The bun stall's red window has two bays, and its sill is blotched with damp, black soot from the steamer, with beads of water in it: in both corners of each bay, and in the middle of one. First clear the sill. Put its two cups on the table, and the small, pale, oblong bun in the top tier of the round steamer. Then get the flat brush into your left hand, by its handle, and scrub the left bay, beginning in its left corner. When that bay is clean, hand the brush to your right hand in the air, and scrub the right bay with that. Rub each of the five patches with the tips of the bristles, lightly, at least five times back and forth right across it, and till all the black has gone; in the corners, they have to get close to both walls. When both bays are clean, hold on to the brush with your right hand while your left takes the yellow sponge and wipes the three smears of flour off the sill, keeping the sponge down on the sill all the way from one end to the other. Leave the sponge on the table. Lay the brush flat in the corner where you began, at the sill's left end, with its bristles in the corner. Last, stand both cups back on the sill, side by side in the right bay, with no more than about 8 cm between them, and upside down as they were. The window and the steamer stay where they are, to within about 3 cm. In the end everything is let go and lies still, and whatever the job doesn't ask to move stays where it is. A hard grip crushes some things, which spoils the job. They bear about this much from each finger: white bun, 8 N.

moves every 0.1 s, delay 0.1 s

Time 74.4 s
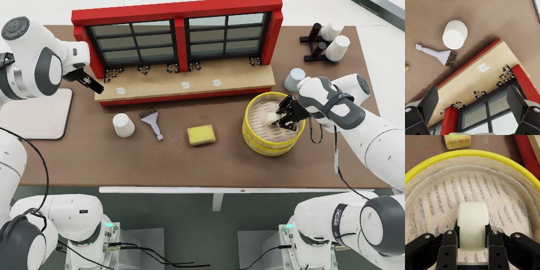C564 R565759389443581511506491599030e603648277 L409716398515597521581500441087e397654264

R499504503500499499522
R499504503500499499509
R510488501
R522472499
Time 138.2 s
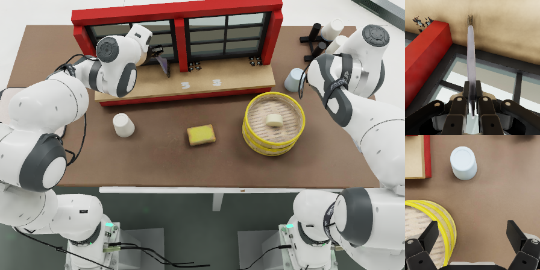C564 R605734412498596527600500507088e591648279 L452738448522578559594466510010e402649310

L512515498497501503490
L531514505497502503490
L534514508497501502490
L535514511497501501490
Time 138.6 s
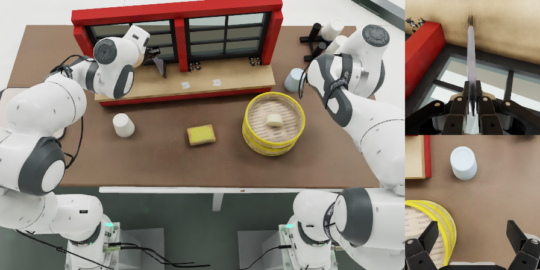C564 R605734412498596527600500507088e591648279 L452737447520578559595469509010e402649309

L532514513497501500490
L529514513497501500490
L526513511497501500490
L523513510497500500490
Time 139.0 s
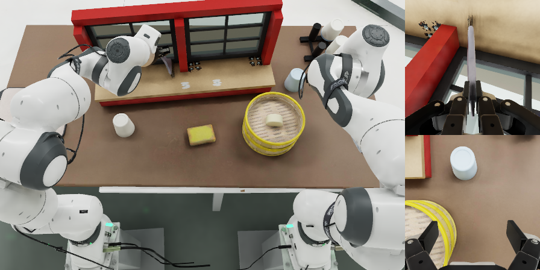C564 R605734412498596527600500507088e591648279 L460737448520578559595469509010e402650312

L520512508497500500490
L519514507497500500490
L519514507497501500490
L520514507497501500490
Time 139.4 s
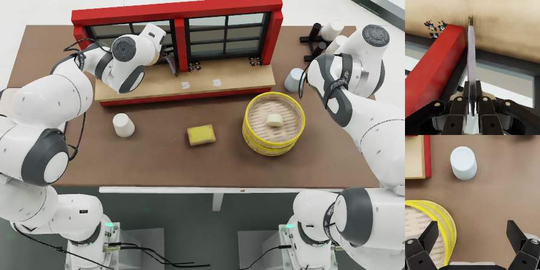C564 R605734412498596527600500507088e591648279 L463737449519578559595469510010e403650314

L523514507497501499490
L523514507497502499490
L522514507497502499490
L521514507497502499490
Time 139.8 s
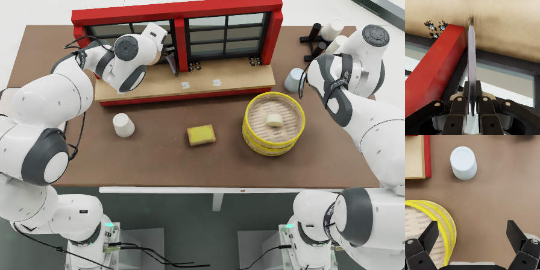C564 R605734412498596527600500507088e591648279 L464737449518579559595470511010e403650315

L521514507498502499490
L521514507498502498490
L500500500500500500490
hold
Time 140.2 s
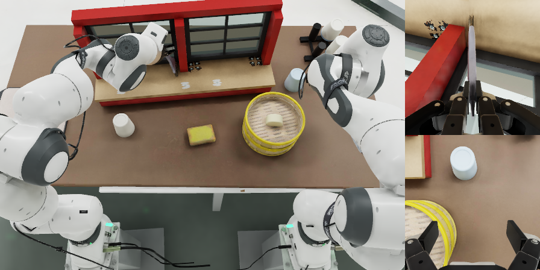C564 R605734412498596527600500507088e591648279 L464737449518579559595471511010e403650315

hold
hold
hold
hold
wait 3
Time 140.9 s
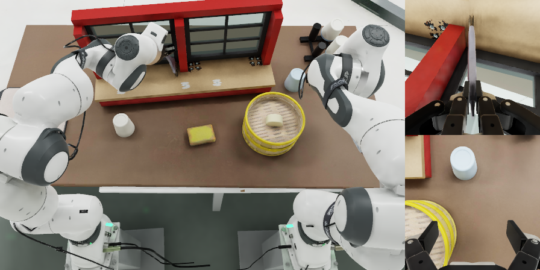C564 R605734412498596527600500507088e591648279 L464737449518579559595470511010e403650315

hold
R475493496499490504494 L499486491494500500490
R451485492498480507494 L497472481489500499490
R429477487497472511489 L498462469487504499490
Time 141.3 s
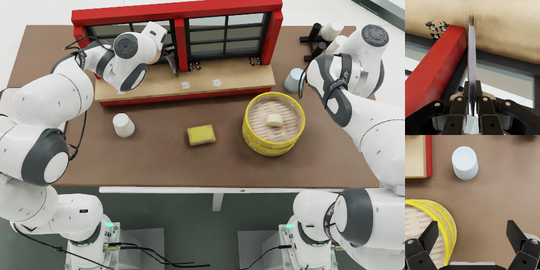C564 R603733412497596527599500511085e592648278 L463737448519581556594469512010e403650313

R419470485496468513494 L501455461489507498490
R418466484496466514489 L511461447496515496490
R418466485495466515494 L518472437502522495490
R419468486495466515488 L520483433506527493490
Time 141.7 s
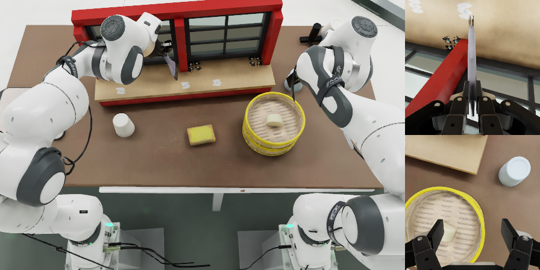C564 R580727408480596520590510541074e595648277 L465725438528585545594466506010e403648302

R419470487495465515494 L519491431508530493490
R419472490494465515488 L516493439510530492490
R418474493493465514494 L516492447510531491490
R418474495493465514489 L517491456510531491490
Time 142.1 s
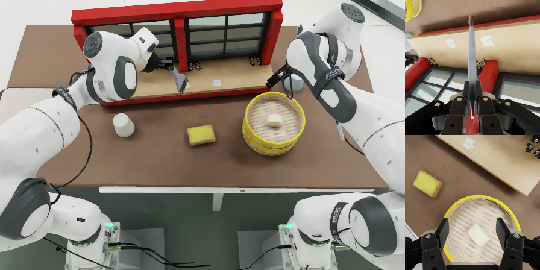C564 R556717402463593508569521569062e598648280 L472722420549578539587459474010e398648289

R417474496493465514494 L519491461510532491490
R417474496492464514489 L521490463509532490490
R417473495492464514494 L522489464509533490490
R417474495493465514489 L522489464509533490490
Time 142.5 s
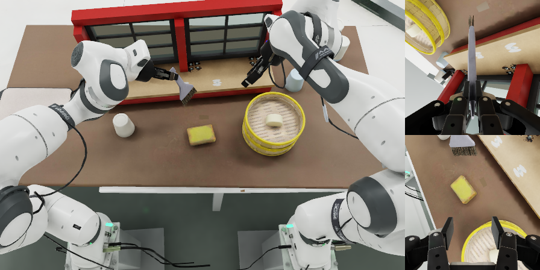C564 R532710398454588489538531587051e597646292 L477720409567569527569455443010e391648286

R417475495493466514494 L522488464509533489490
R426487493494471512492 L523486465509532489490
R434498492494476510500 L523485467509532489490
R448516489495484507500 L524484469510532489490
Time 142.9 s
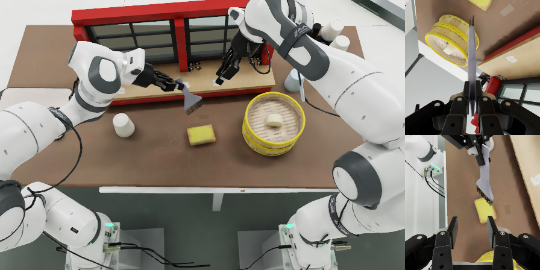C564 R509704395451582471506537593041e592647306 L483719398580559507540455420010e387648287

R459528485495491505500 L524485472509533489490
R473523489496495504500 L519491484506523492490
R484513495498498504500 L513497497503513496490
R491505499498499504500 L510502506501506499490
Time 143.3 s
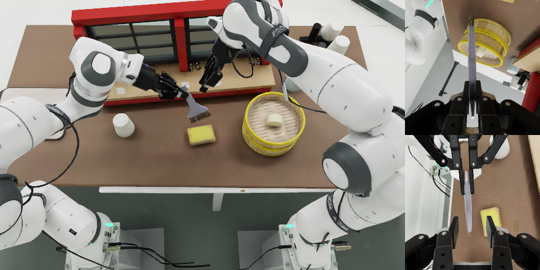C564 R498711392453580463496539592040e588648312 L487714388585551488511460409010e386648289

R494500500499499504500 L508502506500503499490
R494500500498500504500 L507501506
R494500500498500504500 L506501505
R496501501499500503500 L505501505
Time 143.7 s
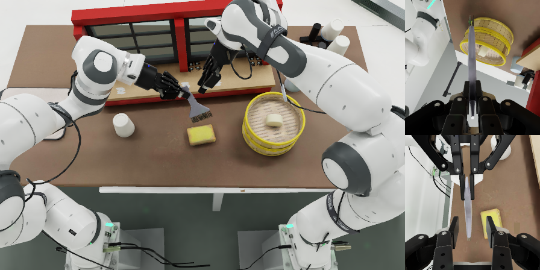C564 R497711391452580463495540592040e588648313 L488714388585550486508461408010e387648291

R498502502 L503502505
R499502502 L502502503
R499502501
hold
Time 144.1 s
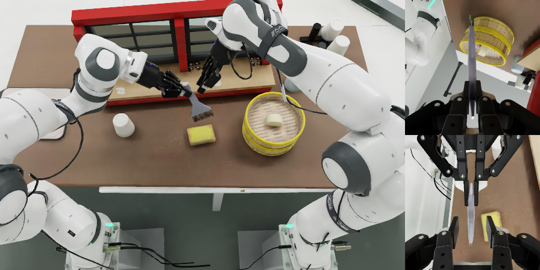C564 R497711391450578463494540592040e588648313 L490715390585550485507461408010e387648294

L499498498
L499498498
L499498498
L499499498
L499499498
L499499498
L499499498
L499499498
L499499498
L499499498
L499499498
L499499498
L499499498
L499499498
L499500498
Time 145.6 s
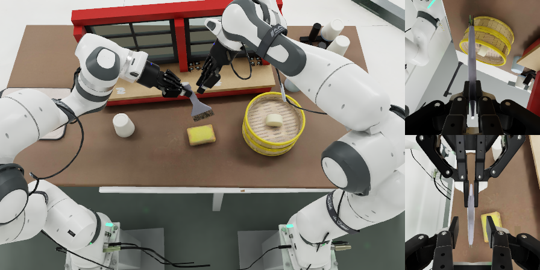C564 R497712391450578462494540591040e588649313 L490715390585550485507461408010e388648294

L499500498
L499501498
L499501499
hold
hold
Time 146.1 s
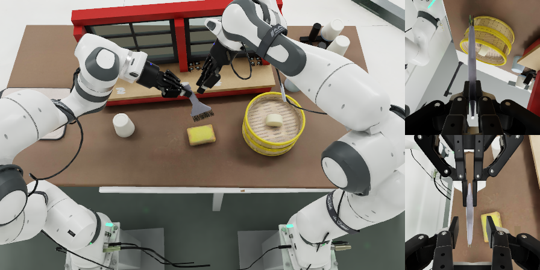C564 R497712391450578462494540591040e588649313 L490714389585550485506461408010e387648294

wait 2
R496508496499501501500
R492517491499502502500
R489525488498503502500
R489531484498503502500
R490528484
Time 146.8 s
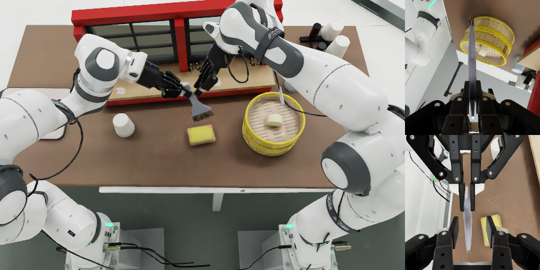C564 R494715391449577463495541591040e588649313 L490715389585550485506461408010e387648294

R491524485
R495514489
R498507492
R500503494
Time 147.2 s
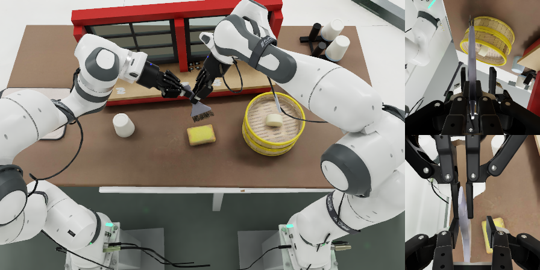C564 R491722388448577463496542591040e587649313 L490715389585550485507461408010e387648294

R501501495
R501501495
R502501495
R502501496500500501461
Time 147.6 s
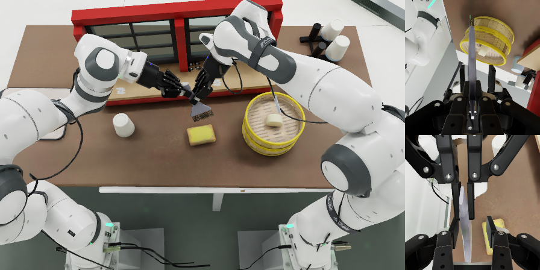C564 R491722387447576462496542591040e587648312 L489715389585550485507461408010e387648294

R503500497500500501461
R503499499500500500462
R502499501500500500478
R502501502500500499490
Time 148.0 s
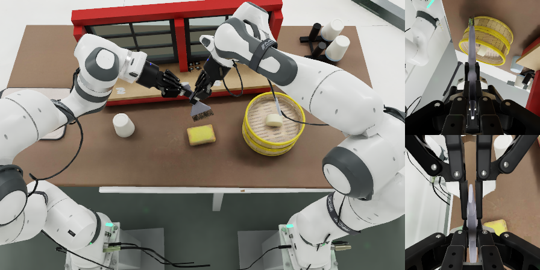C564 R491722386447576462495542591011e588648311 L489715390585550486507461408010e387648294

R502501503500500499490
R502501503500500499490 L500500499499500500524
R502501503 L500500499499500500524
R502501503 L500500499499500500524
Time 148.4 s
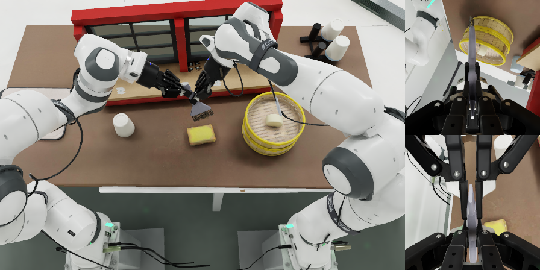C564 R491722386447576463495542591011e588648311 L489714390585550485507461408015e387648294

R501501502 L500501499500501500513
L488494502
R498501498 L476487504
R498501498 L465481506
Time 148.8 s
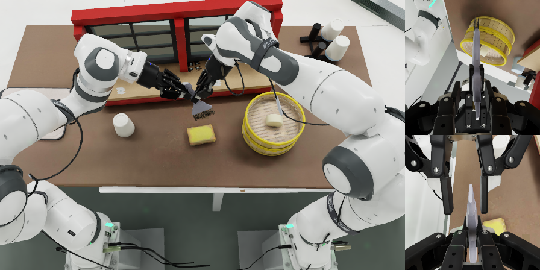C564 R492722387446576463496542591011e588648311 L489714389586549485507460409034e387648293

R498501499 L458477507
R500502512500510498490 L445486507501494510509
R503503525501521497490 L436497507500488518509
R505504536501531496490 L429503506500483524518
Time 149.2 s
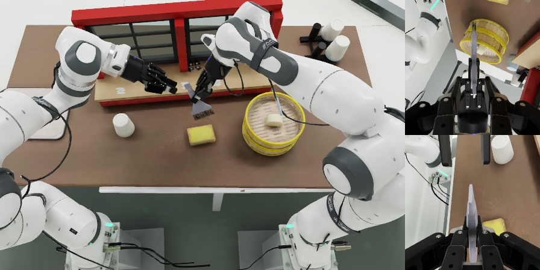C564 R491722388446576465499541591011e588648311 L476709392584553487511460409038e384648288

R508504539501536496490 L426507504500480526509
R511502537501538496490 L425510503501479527517
R513500536501539496490 L425512503501479527509
R514499535501539496490 L425513504501479527517
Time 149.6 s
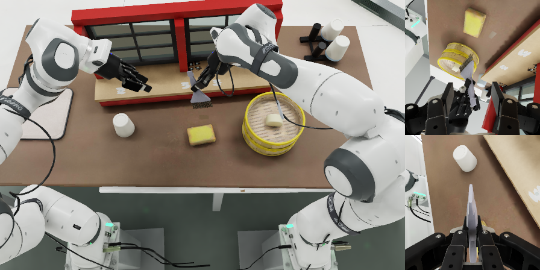C564 R492725402441579486531539587011e588648309 L454710394569573501538465414056e382651277

R514500534501539496490 L425513505501479527509
R513500534501538496490 L425513506501479527518
R513501535501538496490 L424513507501479527509
R513501536501539496490 L424512506501479527518
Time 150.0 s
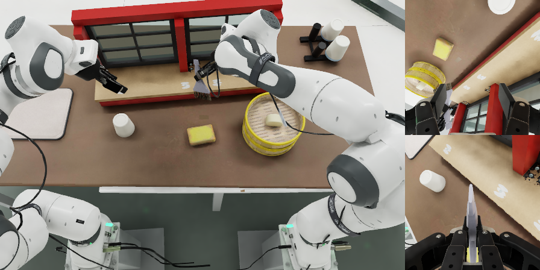C564 R495725413444582509563535570011e589647307 L431713396544589513564479426074e386653268

R513501537501539496490 L424511506500479528509
R511502539502538498490 L447508504501486520509
R509504541503537499490 L471504503501493512500
R506510544507534502490 L487503502501497506500
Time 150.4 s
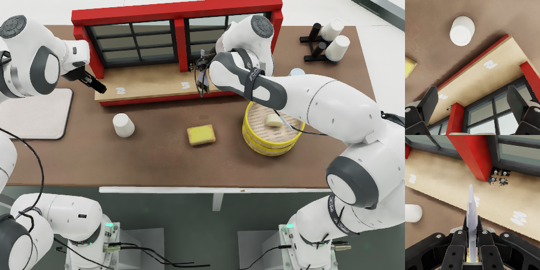C564 R499726424457585531586529542011e588648307 L411715398519596519580496440087e391654265

R503514546511531504490 L493502501501499504500
R500519545516525507490 L494502501501500503500
R497517532513517507490 L495502501501500503500
R496514526512512508490 L496501502
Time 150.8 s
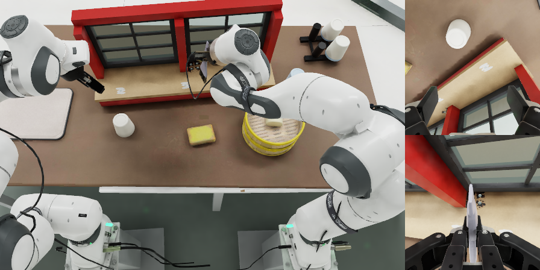C564 R500729437469579554595525519011e586649313 L410716398517597519581498441087e392654265

R497512522511510508490 L498501501
R497506522512510508490
R496507521511509508490
R494506519509507507490
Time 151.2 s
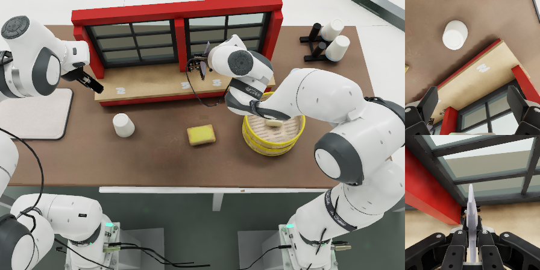C564 R501735443472569567596526513011e585651320 L409716398515597520581500441087e392654265

R490507520509506507490
R488507523511506507490
R489505521509505507490
R490508520507505506490
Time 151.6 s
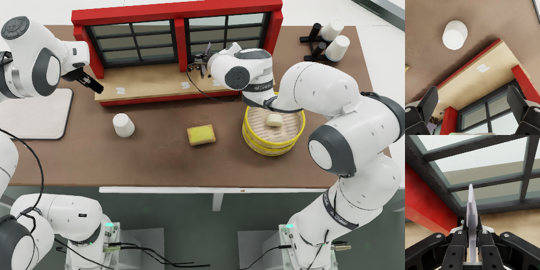C564 R501738447474560575596527511011e583652324 L409716398515597520581500441087e392654264

R491511518506504505490
R492508513504503504490
R493503510502503504490
R495499508501502503490
